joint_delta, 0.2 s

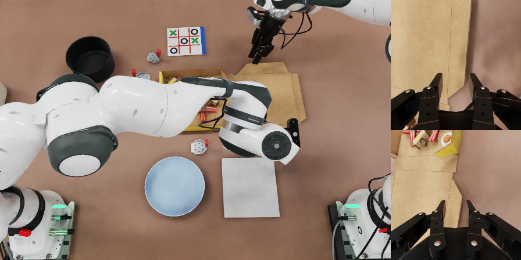R joints -1 54 29 -80 5 112 -80, 566 -195 50, -43 33 -84, 90 20 -38, 40. L joints -62 52 -19 -81 56 133 -26, 268 -200 52, 44 -11 -89, -90 -10 -43, 40. Camera -108 16 1032, 36 1 -93, 0 -100 -1

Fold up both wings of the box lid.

R500496499493499503502500 L502497499495500501500499
